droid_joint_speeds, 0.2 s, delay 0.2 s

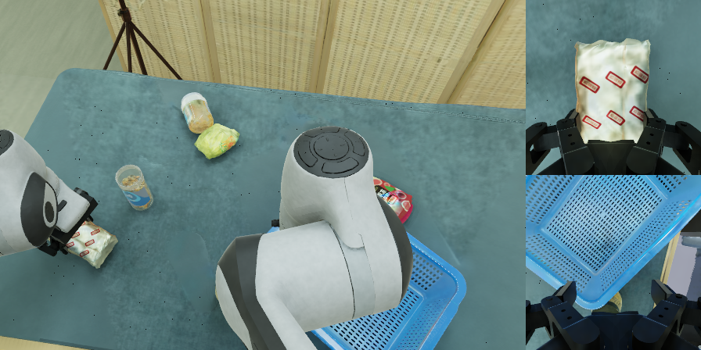R joints 13 -26 17 -158 9 131 57, 321 -76 218, 0 -1 -100, -99 -17 0, 85. L joints 13 9 7 -154 -3 163 87, 379 397 49, 0 0 -100, -95 32 0, 61. Camera 100 -41 857, 51 7 -86, 14 -99 0

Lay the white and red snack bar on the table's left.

[0.05, 0.71, 0.36, 0.28, -0.20, 0.44, 0.42, 0.00, 0.01, 0.04, -0.03, 0.00, -0.02, 0.04, 0.00, 0.76]
